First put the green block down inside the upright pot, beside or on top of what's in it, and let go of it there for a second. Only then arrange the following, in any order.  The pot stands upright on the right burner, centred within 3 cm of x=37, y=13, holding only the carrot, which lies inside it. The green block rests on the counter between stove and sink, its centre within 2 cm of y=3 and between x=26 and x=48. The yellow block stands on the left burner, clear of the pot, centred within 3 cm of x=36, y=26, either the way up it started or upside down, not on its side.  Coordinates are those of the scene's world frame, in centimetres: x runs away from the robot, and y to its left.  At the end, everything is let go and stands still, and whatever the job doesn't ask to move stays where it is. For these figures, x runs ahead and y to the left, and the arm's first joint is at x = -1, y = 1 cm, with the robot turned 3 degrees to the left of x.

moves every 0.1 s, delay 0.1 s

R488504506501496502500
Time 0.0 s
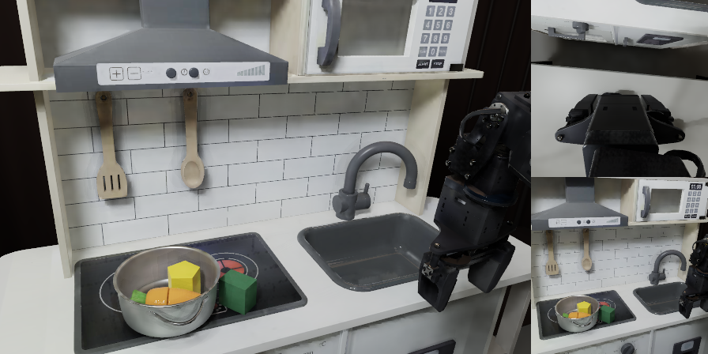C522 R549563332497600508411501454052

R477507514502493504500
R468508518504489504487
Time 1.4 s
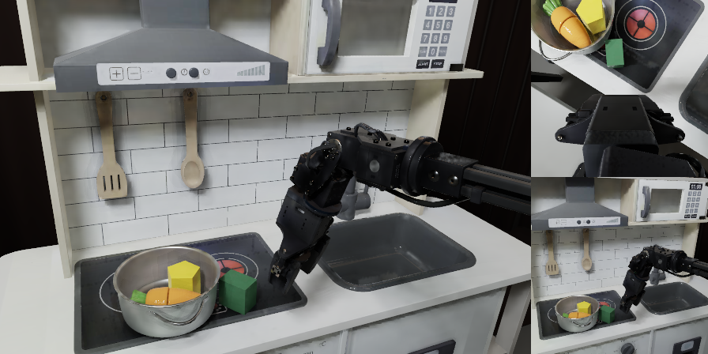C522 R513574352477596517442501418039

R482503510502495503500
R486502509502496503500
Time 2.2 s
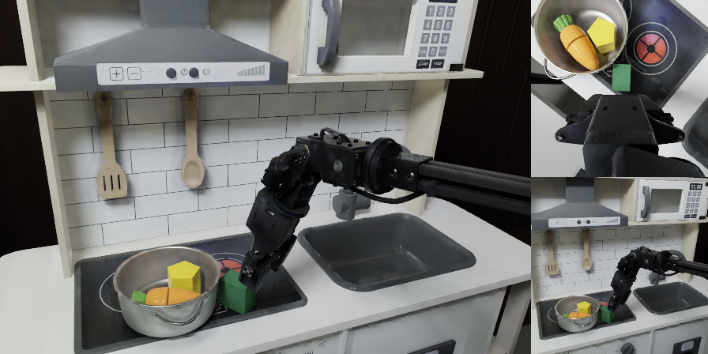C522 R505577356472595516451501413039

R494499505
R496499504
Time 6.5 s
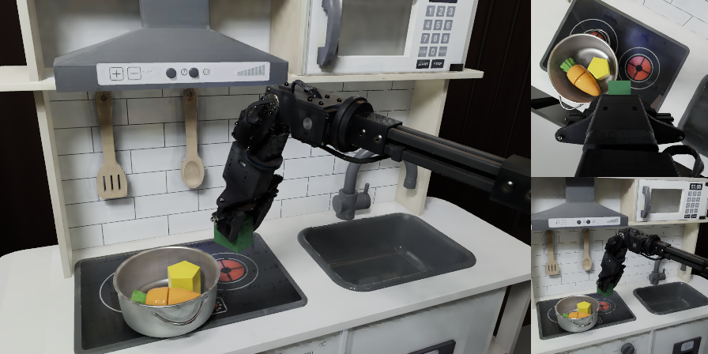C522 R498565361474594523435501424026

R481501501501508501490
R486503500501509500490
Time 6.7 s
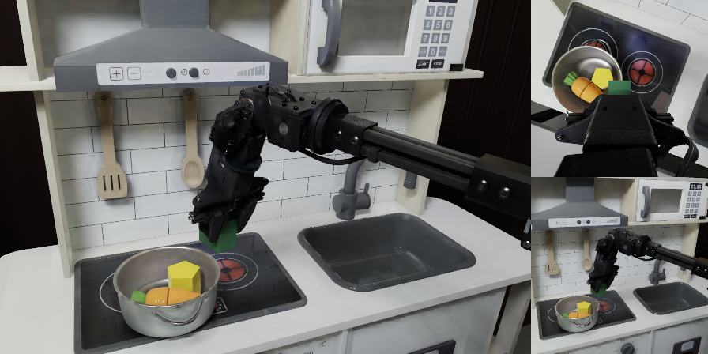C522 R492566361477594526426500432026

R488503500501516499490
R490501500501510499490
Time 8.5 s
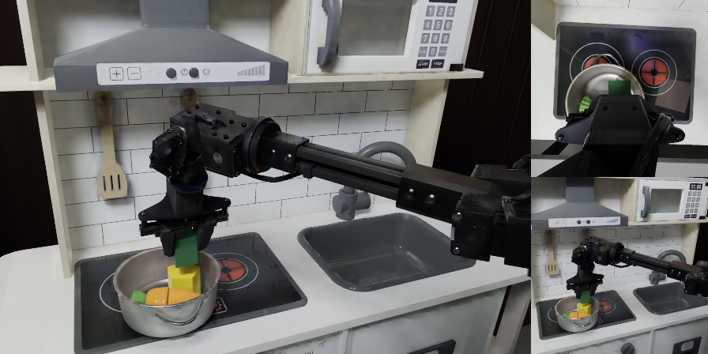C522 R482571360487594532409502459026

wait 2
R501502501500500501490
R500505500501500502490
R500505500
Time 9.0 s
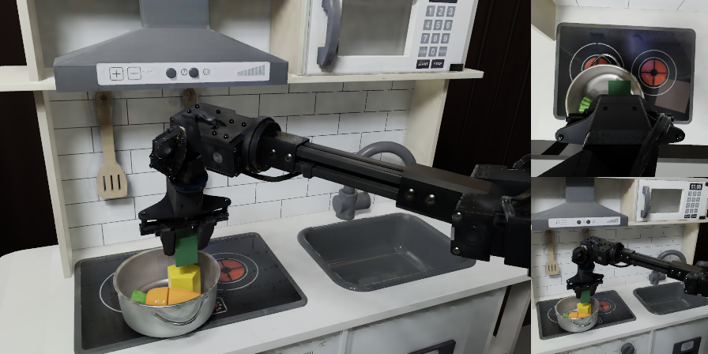C522 R482571360487594532409502459026

R499506499
R499506500
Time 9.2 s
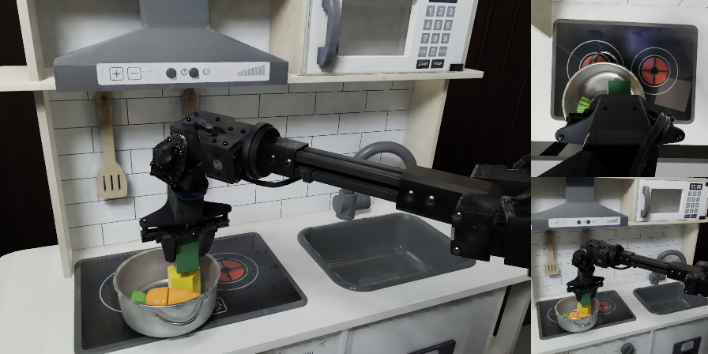C522 R483573360488594532409502460026

R499507501
R499503501
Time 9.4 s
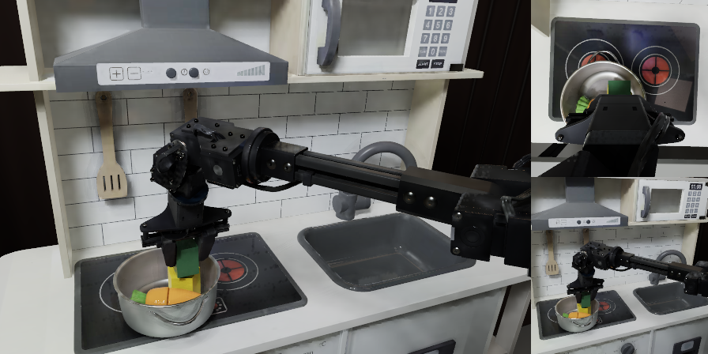C522 R483574360488594532409502460026

R499501501501499502526
R498500500501499502526
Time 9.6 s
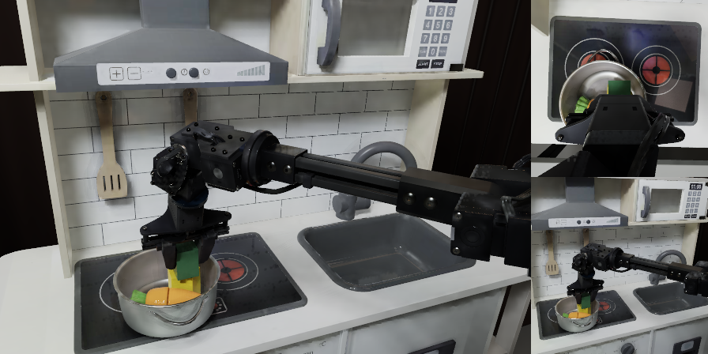C522 R483575360488594532409502459027

R499499500501499502522
R499499500501499502505
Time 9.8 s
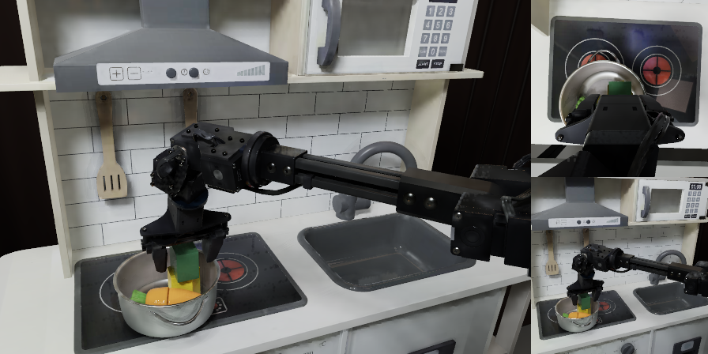C522 R482575360488594532409502459049

hold
hold
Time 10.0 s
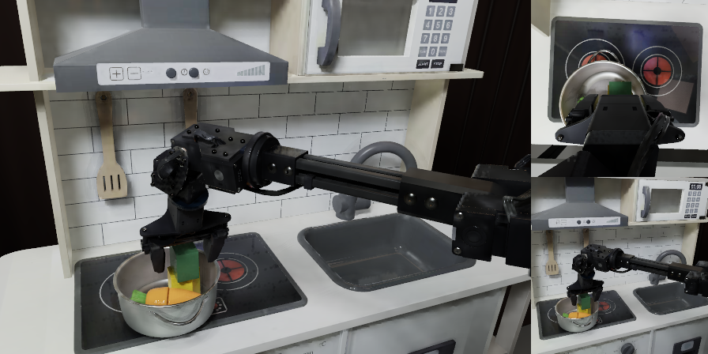C522 R482575360487594532409501459051

hold
hold
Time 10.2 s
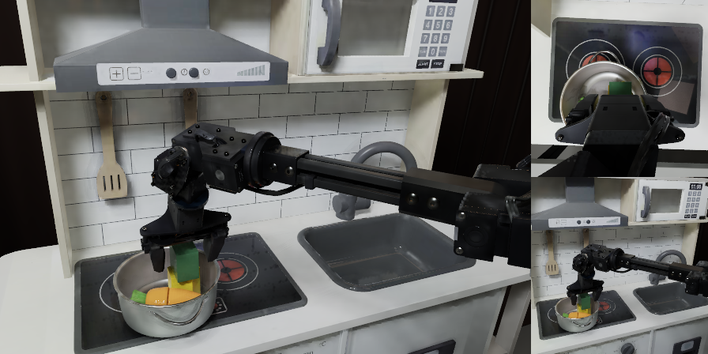C522 R482575360486594533409501459051

hold
hold
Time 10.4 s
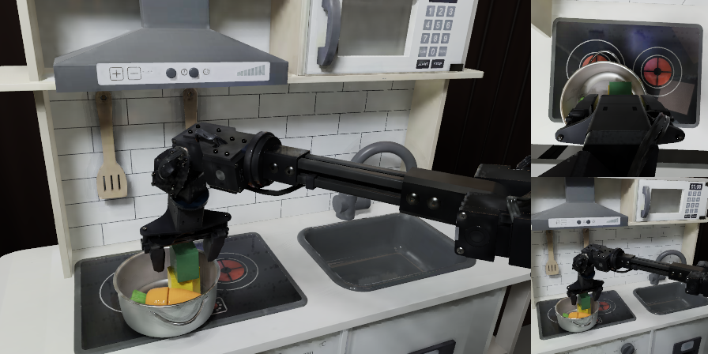C522 R482575360486593533409501459051

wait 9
R500500501500500500460
R500500500500500500460
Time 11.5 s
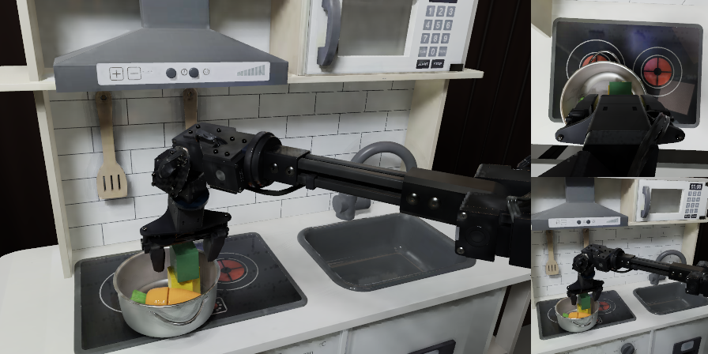C522 R482575360486593533409501459051

R499500500500500500462
R499500500500500500475
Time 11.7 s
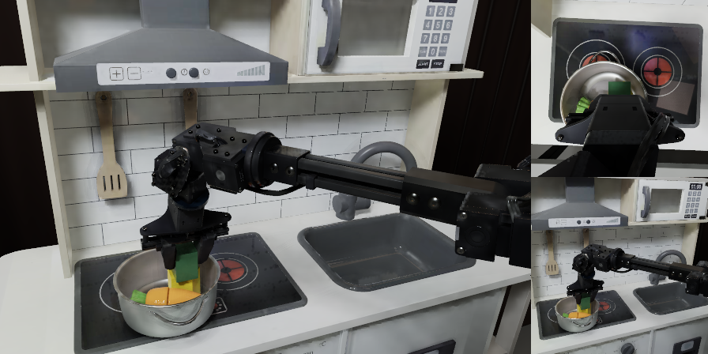C522 R482575360486593533409501459026

R500499500500500500475
R500499500500500500475
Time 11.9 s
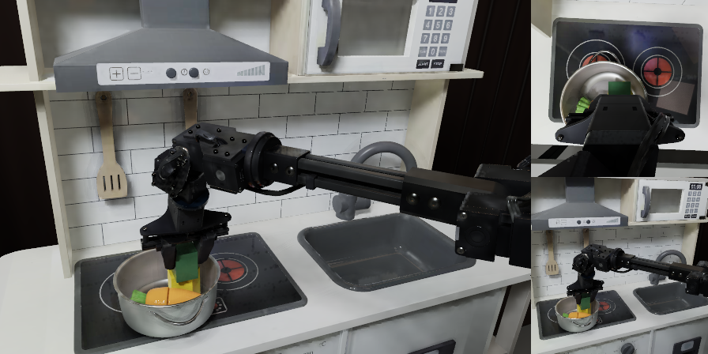C522 R482575360486593533409501459026

R502491502
R505483503498501500490
R507481502
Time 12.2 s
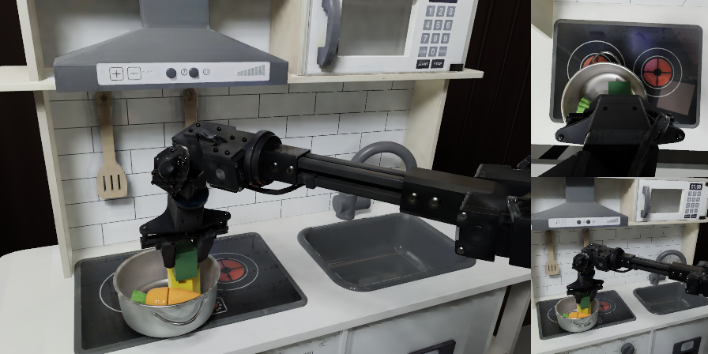C522 R482575361486593533409501459026

R508484503
R506491502
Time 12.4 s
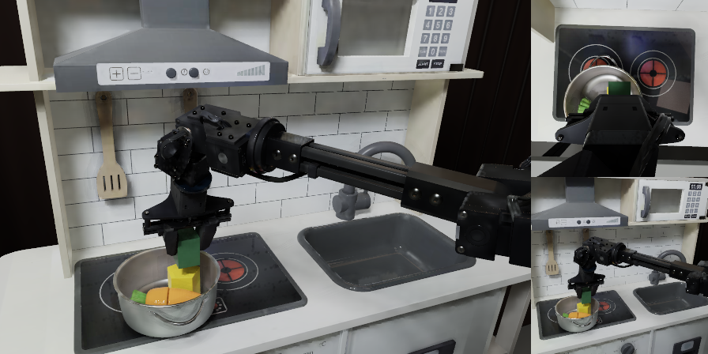C522 R483570361486594533408500460026

R504495501
R503498500
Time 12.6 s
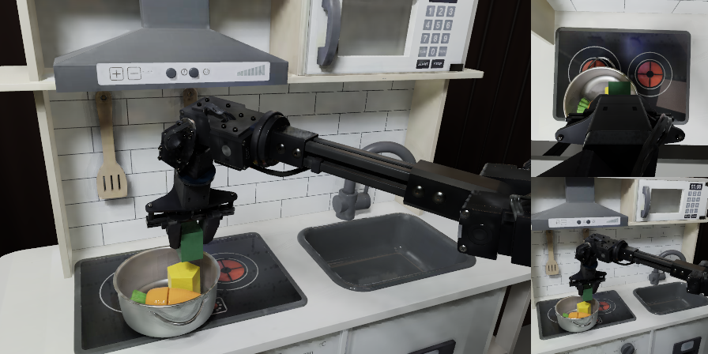C522 R484569362486593533408500460026

R502498499
R502498499
R502498499
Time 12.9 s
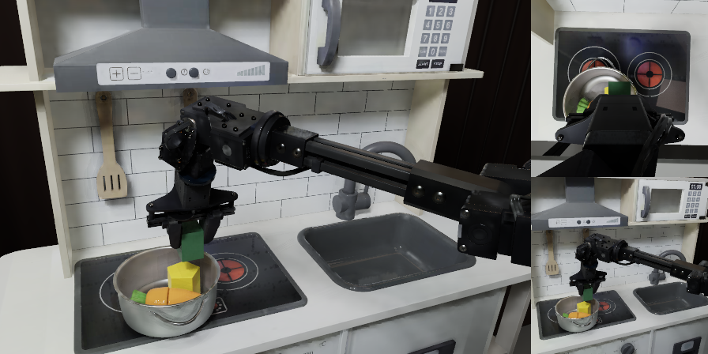C522 R484569362486594532408500460026

R502499499
R501499500
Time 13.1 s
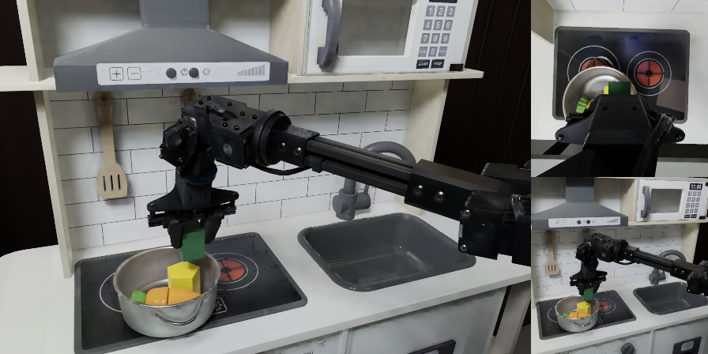C522 R484569362486594532408500460026

hold
hold
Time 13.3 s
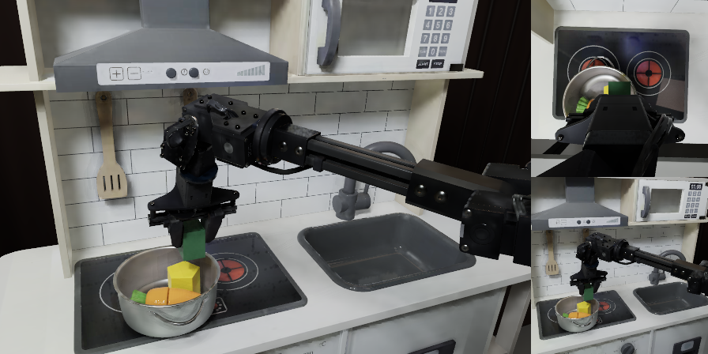C522 R484568362486594532408500460026

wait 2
R509499504
R518498508
R529497513
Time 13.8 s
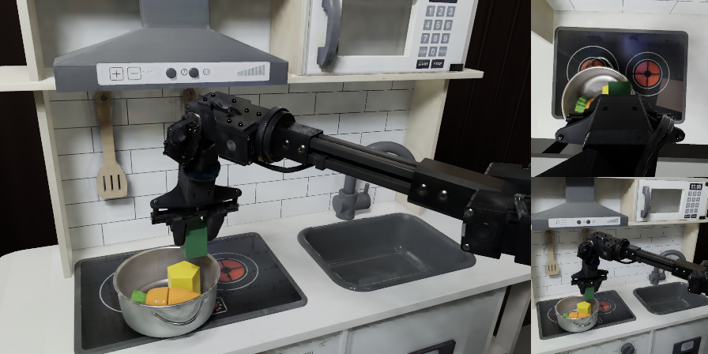C522 R486568362486594532409500459026

R534497516
R532496515502503501490
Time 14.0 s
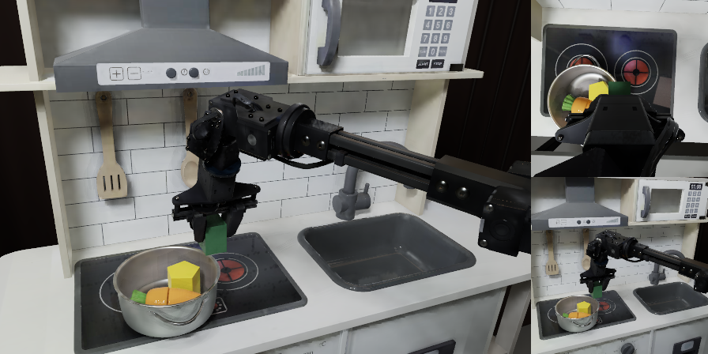C522 R492568364487594530409501459026

R530500516503503502490
R532505516
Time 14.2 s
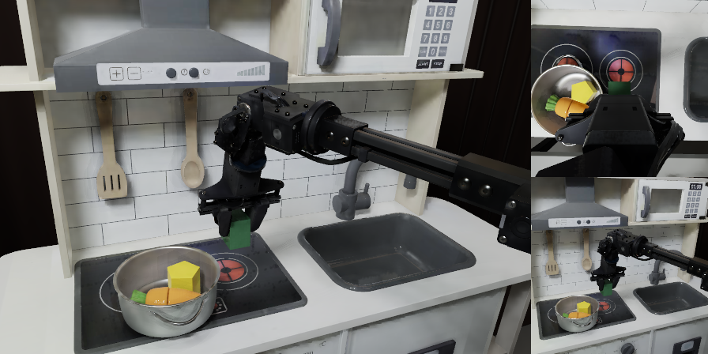C522 R498567367487594531408501460026

R532506515
R530511515501503501490
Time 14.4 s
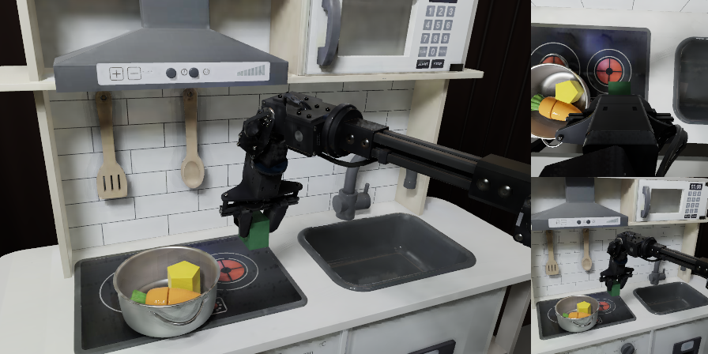C522 R505569370487594531409501459026

R529518515501503501490
R527519513
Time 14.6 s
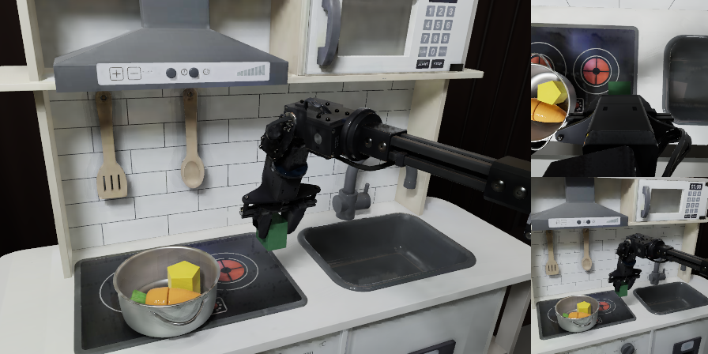C522 R510572372487594531408501460026

R524519512
R518518510501502500490
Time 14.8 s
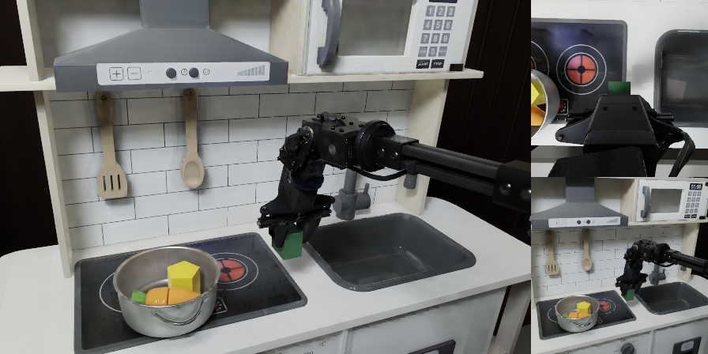C522 R515576374487594531408501461026

R515518508
R511514507
